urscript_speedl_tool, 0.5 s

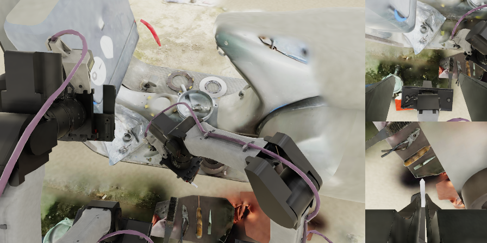R 18 770 297, -7 100 5, 63 1 78, 5. L -189 462 299, 6 70 71, 100 0 -8, 87. Camera 811, 0 84 55, 100 0 0

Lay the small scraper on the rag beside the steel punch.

speedl(in_tool([-0.081, -0.051, 0.056, -0.04, 0.01, 0.20]), a=5) # right
rq_move(250) # right
speedl(in_tool([0.000, 0.000, 0.000, 0.00, 0.00, 0.00]), a=5) # left
rq_move(0) # left
